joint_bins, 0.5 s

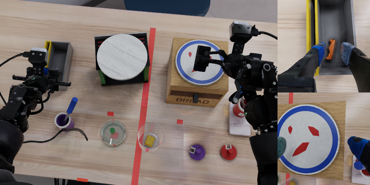R joints 38 33 -30 73 53 -11 -57, 432 -172 195, 56 21 -80, 8 -98 -20, 93. L joints -27 -36 38 43 -50 -5 13, 396 302 60, 70 1 -71, -1 -100 -1, 24. Camera 54 -10 899, 34 4 -94, 12 -99 0

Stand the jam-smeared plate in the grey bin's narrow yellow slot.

128 128 128 128 128 128 128 255 128 128 129 128 127 129 127 65
